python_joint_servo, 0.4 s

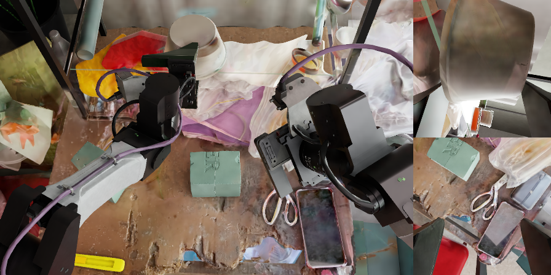R joints 33 84 92 -54 0 -1, 310 -108 281, 58 39 -72, 56 -83 0, 87. L joints -27 114 79 22 -23 -95, 552 74 216, 98 -4 -22, 22 -2 98, 79. Camera 3 -3 932, 46 5 -88, 3 -100 -4
right.servo_j([0.574, 1.467, 1.613, -0.945, -0.008, -0.012])
right.gripper.move(0.087)
left.servo_j([-0.464, 1.989, 1.372, 0.379, -0.409, -1.656])
left.gripper.move(0.079)

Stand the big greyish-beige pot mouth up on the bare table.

left.servo_j([-0.536, 1.593, 1.036, 0.370, -0.454, -1.420])
left.gripper.move(0.038)
